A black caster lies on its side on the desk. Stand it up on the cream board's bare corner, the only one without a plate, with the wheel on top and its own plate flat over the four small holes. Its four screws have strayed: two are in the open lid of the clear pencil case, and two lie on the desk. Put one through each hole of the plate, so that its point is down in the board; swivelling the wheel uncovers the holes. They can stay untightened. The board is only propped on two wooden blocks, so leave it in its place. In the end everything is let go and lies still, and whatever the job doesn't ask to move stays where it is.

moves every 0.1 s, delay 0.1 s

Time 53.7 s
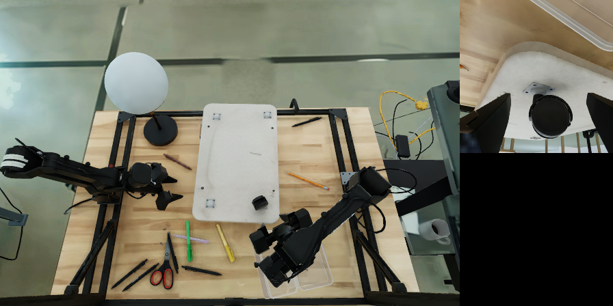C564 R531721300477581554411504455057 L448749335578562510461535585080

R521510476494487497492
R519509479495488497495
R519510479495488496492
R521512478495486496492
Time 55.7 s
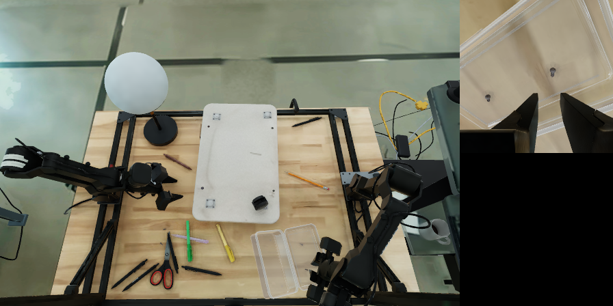C564 R564745267476596513462503407016 L448749335578562510461535585080

R501507498
R501506499
R501505499500499499500
R501506500
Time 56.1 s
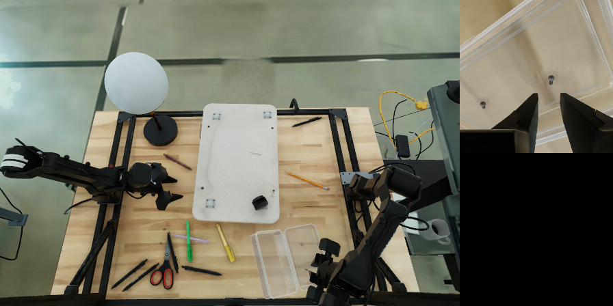C564 R564747266476596513464503407016 L448749335578562510461535585080

R501506500500499499500
R501505500
R501502500
hold
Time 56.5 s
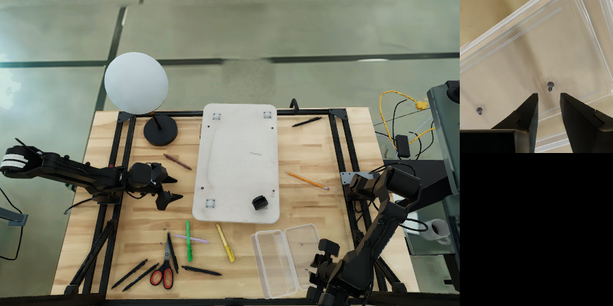C564 R564749266477597512465503406016 L448749335578562510461535585080

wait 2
R499506500
R499509499
R499510499
R499508499
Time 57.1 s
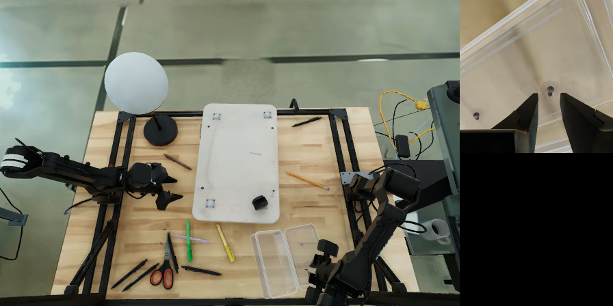C564 R564751266477597512465503407016 L448749335578562510461535585080

R499507500
R499505500
R499505500
R500505500
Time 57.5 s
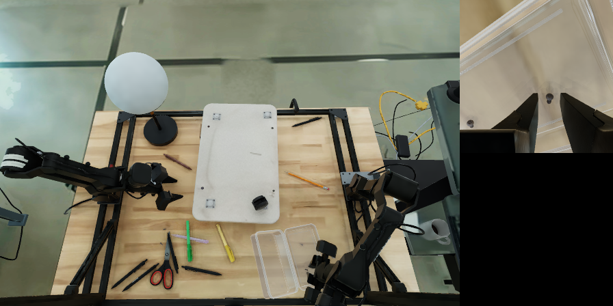C564 R564753266477597512465503407016 L448749335578562510461535585080

R500505500
R500504500
R500502500
R500502500
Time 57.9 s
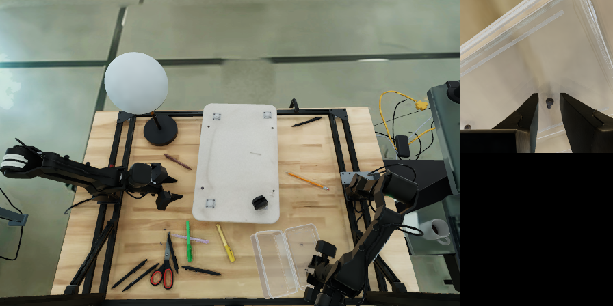C564 R563755265477597512465503406015 L448749335578562510461535585080

hold
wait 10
R500501500500500500485
R500502500500500500485
R500502501501500500494
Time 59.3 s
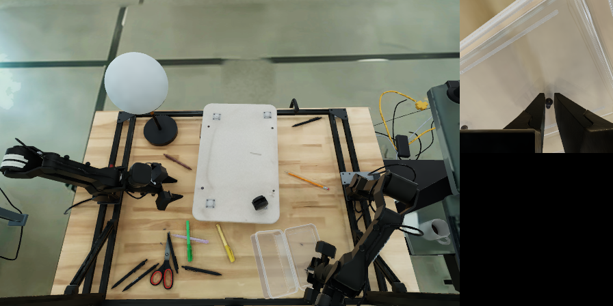C564 R563755265476597511465502406006 L448749335578562510461535585080

R501502501
R501501502
R501502501
R500491501499504498496
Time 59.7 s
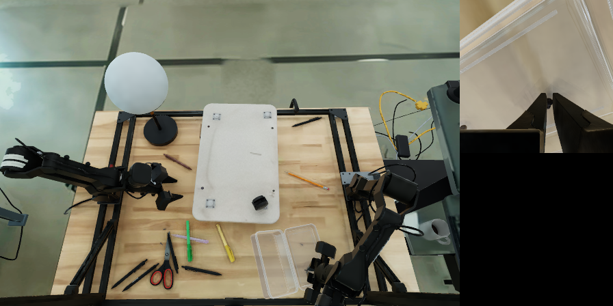C564 R563755265476596511465502406004 L448749335578562510461535585080

R501480501499508497496
R501477500498512496496
R501480499497514496496
R499482499496515495496
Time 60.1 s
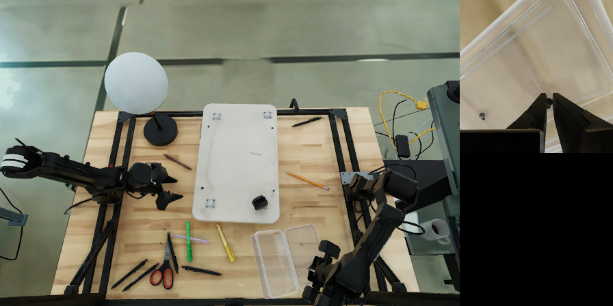C564 R564748266482597513454504411004 L448749335578562510461535585080

R500483499496515495496
R500489499498509498496
R500496499499503500496
hold
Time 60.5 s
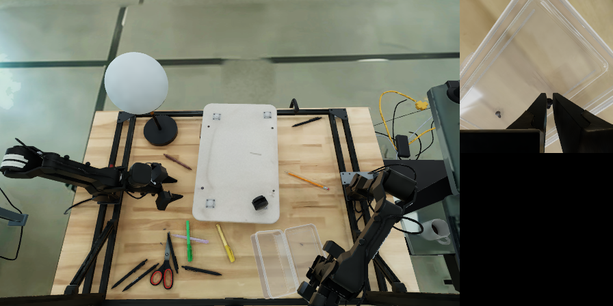C564 R564744265489599512440503420004 L448749335578562510461535585080

hold
hold
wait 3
R498497505499503498496
R496494510497507496496
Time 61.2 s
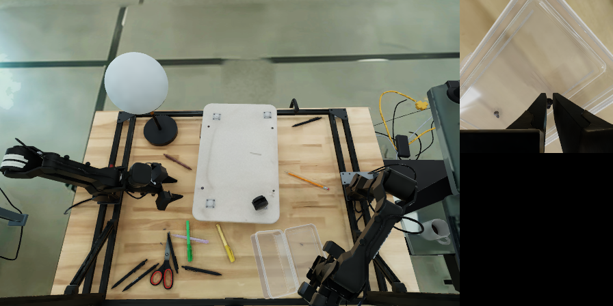C564 R564743265489599512440503420005 L448749335578562510461535585080

R494490518494511493496
R493488522492514491496
R492487524490515490496
R493486524490515491496
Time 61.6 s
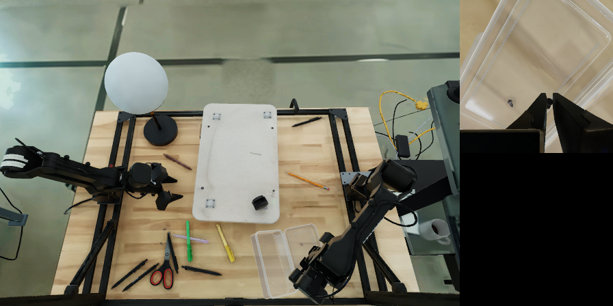C564 R561739272500600504428502430005 L448749335578562510461535585080

R493486524490515492496
R492486523490515492496
R492487523489515493496
R492487524488515493496
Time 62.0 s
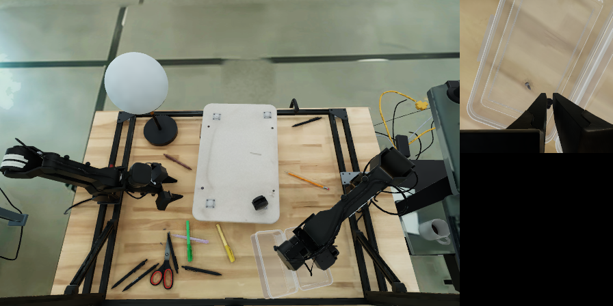C564 R557733282511599489415503447005 L448749335578562510461535585080

R492488523488515494496
R491488523488515495496
R492489523488515495496
R492490524488515496496
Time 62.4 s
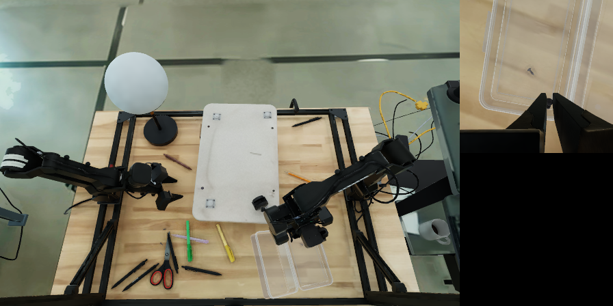C564 R553728291514594470406503466005 L448749335578562510461535585080

R491491523487515497496
R491492523487515497496
R491493523487515498496
R491493523487515499496
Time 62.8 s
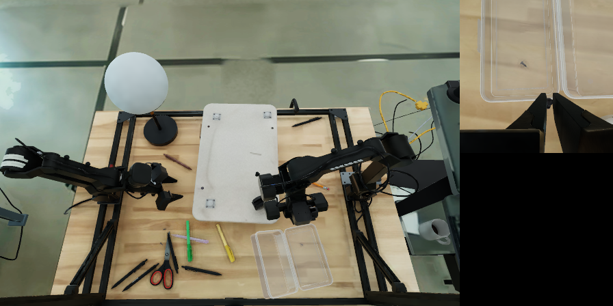C564 R549725300510587451401504487005 L448749335578562510461535585080

R491494523487515499496
R491495523487515500496
R491497524487515501496
R490497524487515502496
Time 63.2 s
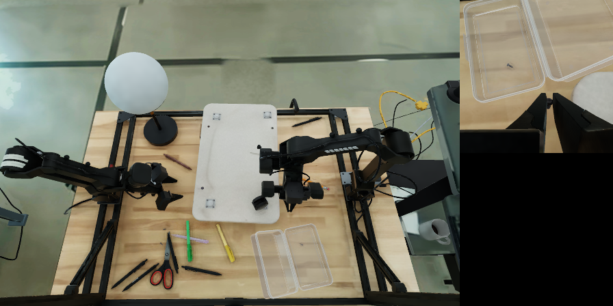C564 R545722309498576435400504508005 L448749335578562510461535585080

R490498523487515502496
R490498523487515503496
R489499523487516504496
R489498523487516504496
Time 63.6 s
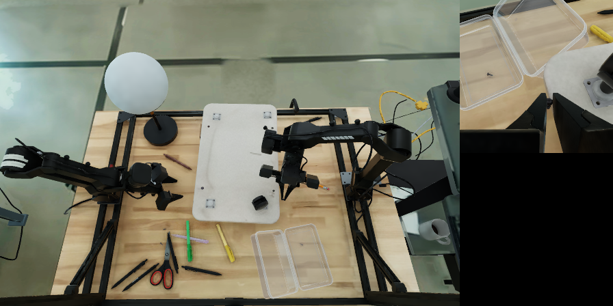C564 R541722318480563425404504528005 L448749335578562510461535585080

R489499520488515504496
R489501517490513504496
R492501512493509504496
R493503504496505502496
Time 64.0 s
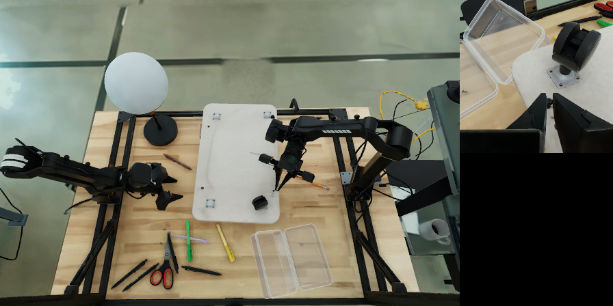C564 R536721326462550422412504547005 L448749335578562510461535585080

R493505498498503501496
R494506496
R496505496498502501496
R496503497
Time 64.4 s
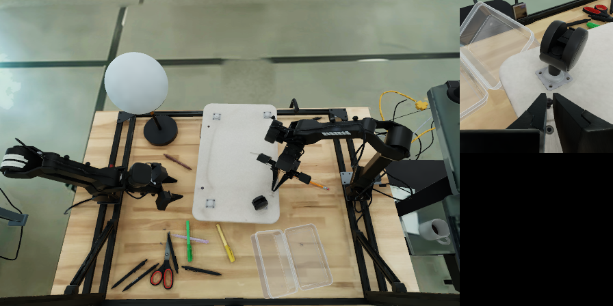C564 R534723325458547423414504550005 L448749335578562510461535585080

R496503498
R497503498499501500496
R497503497
R497503498499502500496
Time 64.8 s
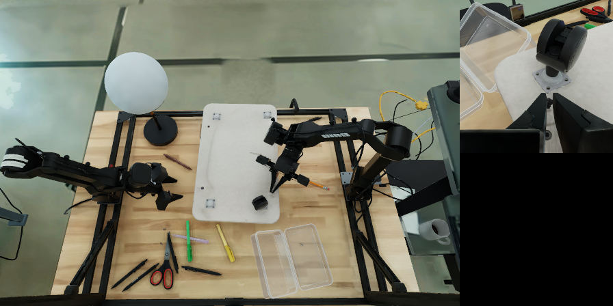C564 R532725325456546423414504551005 L448749335578562510461535585080

R499502499
hold
hold
hold
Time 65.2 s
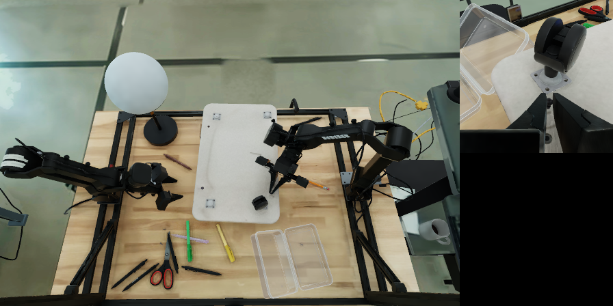C564 R532725324455545423415505553005 L448749335578562510461535585080

hold
R497501496
R495501492
R493502491
R493502491
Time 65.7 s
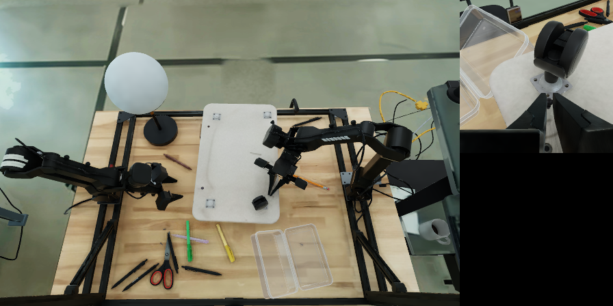C564 R531726322455545423415505552005 L448749335578562510461535585080

R494502492
R495503493
R496503494
R498504497
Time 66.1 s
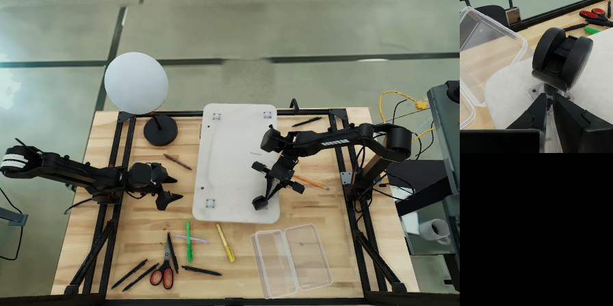C564 R528726319455545423415504553005 L448749335578562510461535585080

R500504500
R501505501
R500505500
R499505500
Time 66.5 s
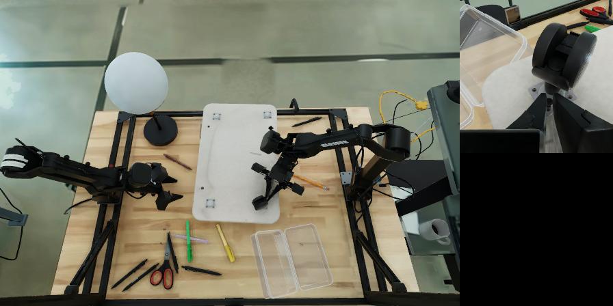C564 R528728319455545423415505553005 L448749335578562510461535585080

R500505500
R501504500
hold
hold
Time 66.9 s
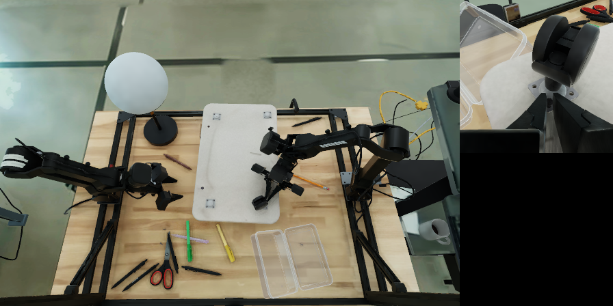C564 R528729318455545423415505553005 L448749335578562510461535585080

hold
R500501501500500500514
R500500500500500500507
hold
hold
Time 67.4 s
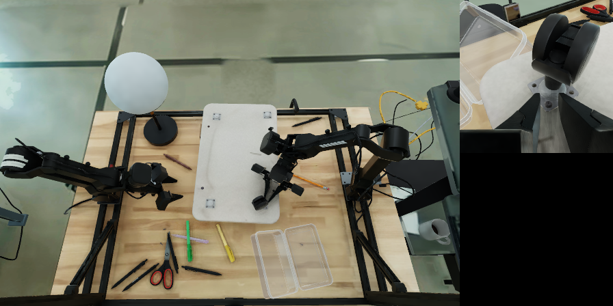C564 R528729318455545423415505553012 L448749335578562510461535585080

hold
hold
R504494507
R509489514
R513489508505494498500
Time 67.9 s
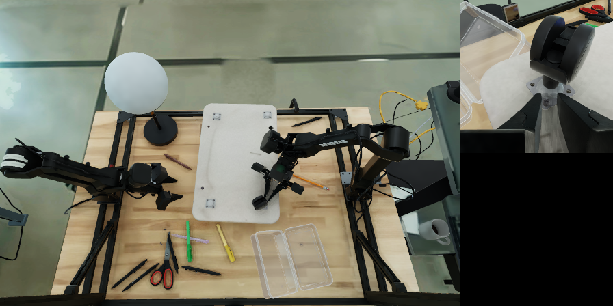C564 R529728320455545423415505553011 L448749335578562510461535585080

R515492497509488495500
R514495490512484495500
R514498488512484494500
R512499487513485495500
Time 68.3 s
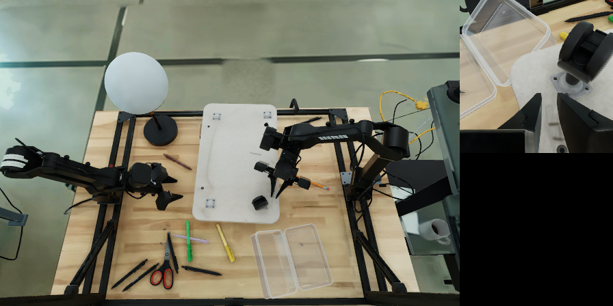C564 R535725319471557423408504538011 L448749335578562510461535585080

R512499486513485496500
R511499486513485497500
R512499486513485497500
R512500486513485498500
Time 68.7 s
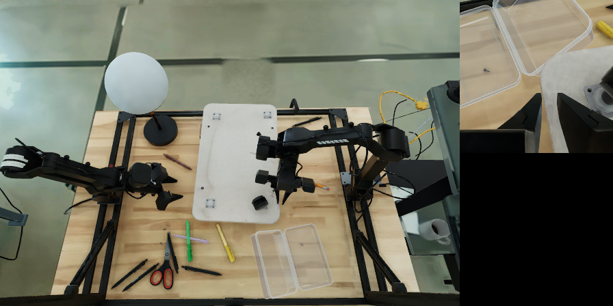C564 R540724314490571430402504518011 L448749335578562510461535585080

R512500486513484499500
R512501486514484500500
R511501486514485500500
R511503487514485501500
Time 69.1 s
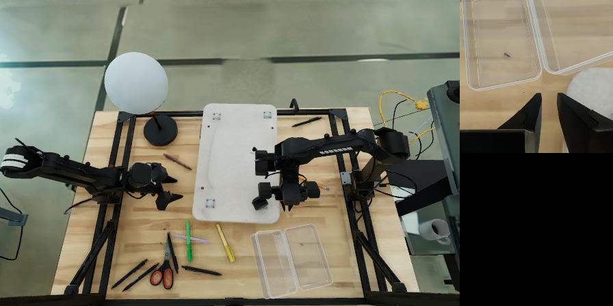C564 R545724308505583444400503496011 L448749335578562510461535585080

R511503487513485501500
R512504487514485502500
R511504487514484503500
R511506486513484504500
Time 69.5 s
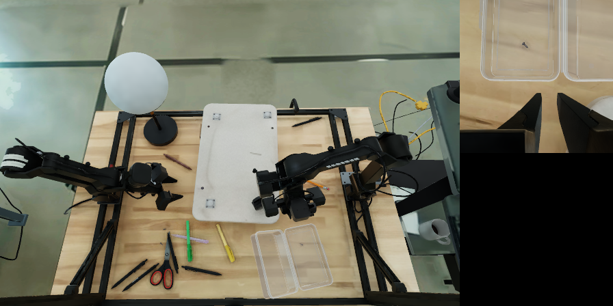C564 R549726303513592463403504476011 L448749335578562510461535585080

R510506486512485505500
R510507486513485505500
R510508487513485506500
R511509487512485507500
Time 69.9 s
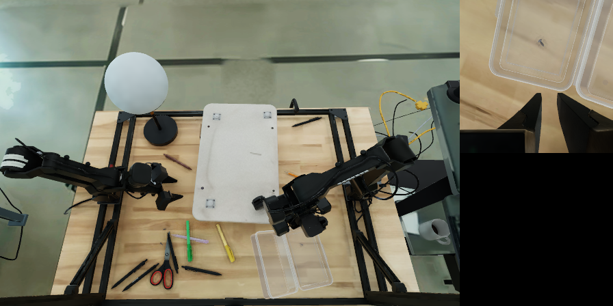C564 R554728298513598483411504455011 L448749335578562510461535585080

R511510487511485507500
R510510486511485508500
R510510486511485508500
R509511487511485509504
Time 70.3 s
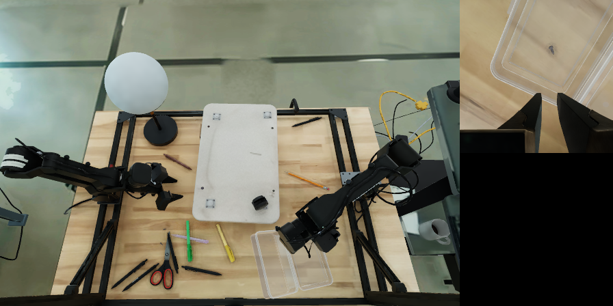C564 R559732292504600500422503437011 L448749335578562510461535585080

R509512487510485509500
R509515487510485510500
R508516487509485510500
R504510492505491507500
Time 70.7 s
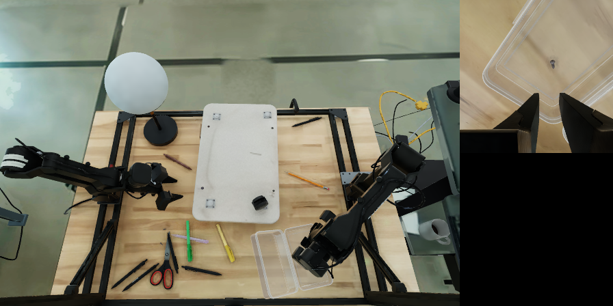C564 R562737287489599513437503422015 L448749335578562510461535585080

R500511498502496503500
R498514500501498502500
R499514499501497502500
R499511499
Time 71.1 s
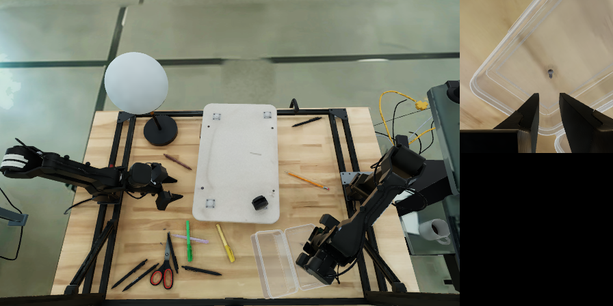C564 R563743286483597515442503418015 L448749335578562510461535585080

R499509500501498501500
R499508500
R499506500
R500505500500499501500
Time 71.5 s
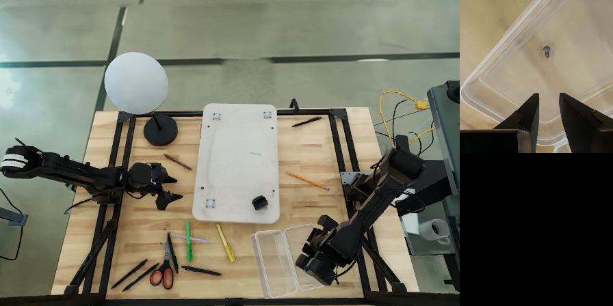C564 R562746286481597516444503417015 L448749335578562510461535585080

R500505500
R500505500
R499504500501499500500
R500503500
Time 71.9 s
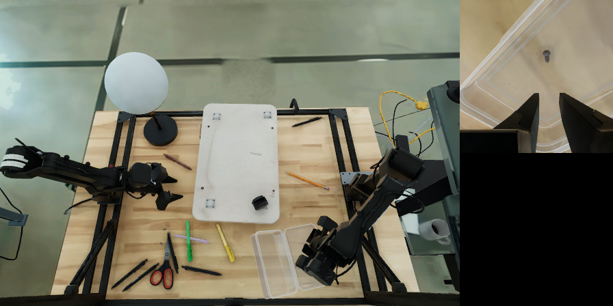C564 R563748286480597516445503416015 L448749335578562510461535585080

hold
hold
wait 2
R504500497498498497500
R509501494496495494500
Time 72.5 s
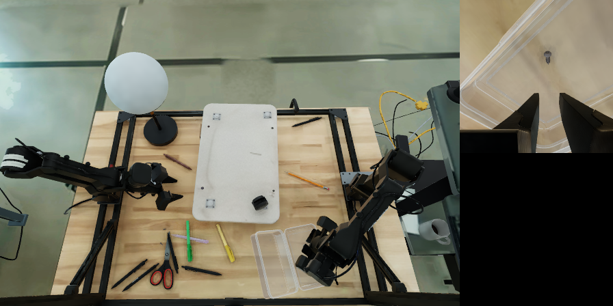C564 R563749286481597516446503416015 L448749335578562510461535585080

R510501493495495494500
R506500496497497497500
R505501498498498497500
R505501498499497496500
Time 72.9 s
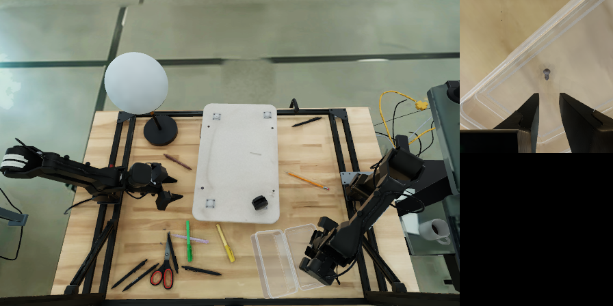C564 R566749284486598511451503413015 L448749335578562510461535585080

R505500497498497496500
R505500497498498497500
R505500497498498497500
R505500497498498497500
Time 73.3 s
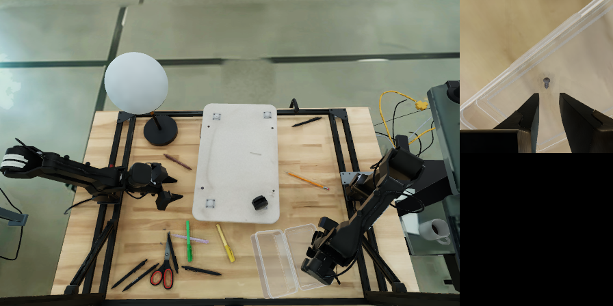C564 R567749283491599508454503412015 L448749335578562510461535585080

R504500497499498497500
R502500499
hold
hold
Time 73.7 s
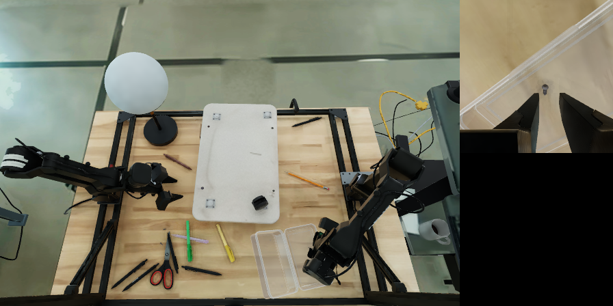C564 R569749282493600507455503411015 L448749335578562510461535585080

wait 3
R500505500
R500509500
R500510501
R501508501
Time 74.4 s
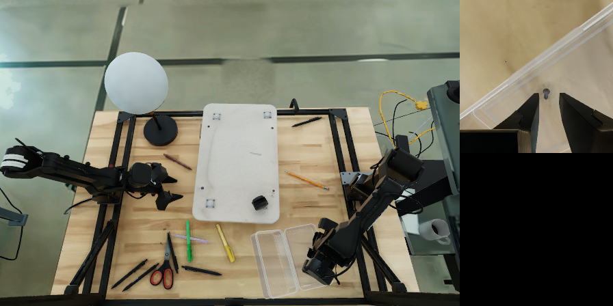C564 R569751282494600507456503410015 L448749335578562510461535585080

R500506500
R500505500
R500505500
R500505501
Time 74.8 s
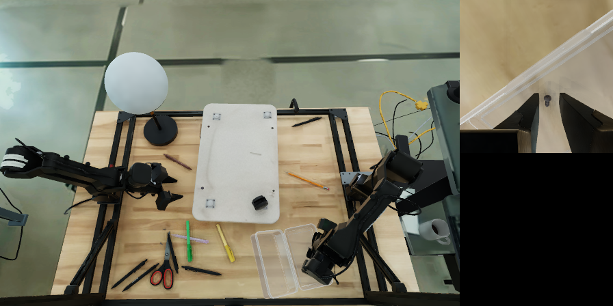C564 R569753282494600507456503410015 L448749335578562510461535585080

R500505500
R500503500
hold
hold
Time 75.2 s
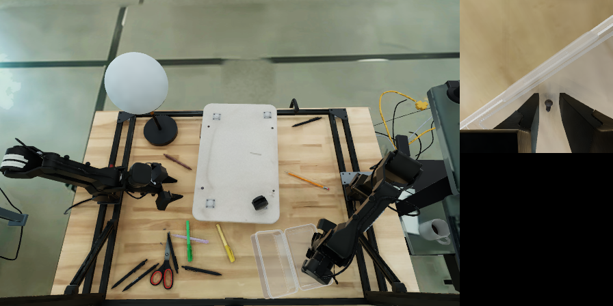C564 R569755282494600507456503410015 L448749335578562510461535585080

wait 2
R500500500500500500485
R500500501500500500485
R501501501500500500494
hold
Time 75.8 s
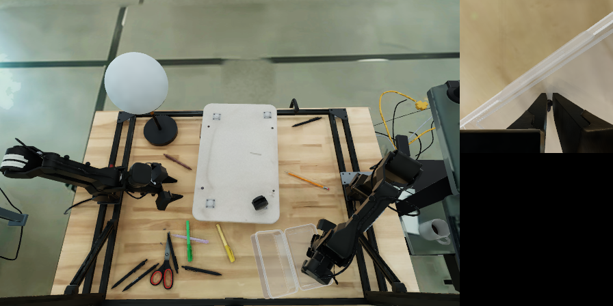C564 R569755282493600506456502410004 L448749335578562510461535585080

hold
hold
R500490500500504498497
R500478500499508497497
R500476499497512497497
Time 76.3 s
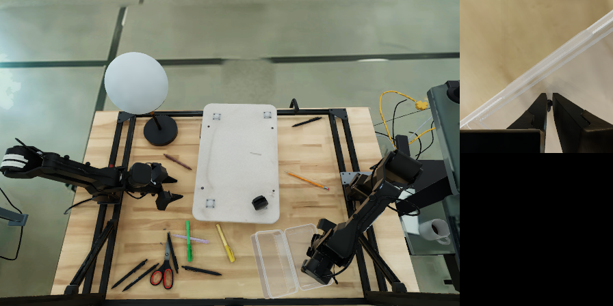C564 R569753283495600507453504412004 L448749335578562510461535585080

R500480499496514497497
R500483498496515496497
R499482498496516496497
R499489498497509498497
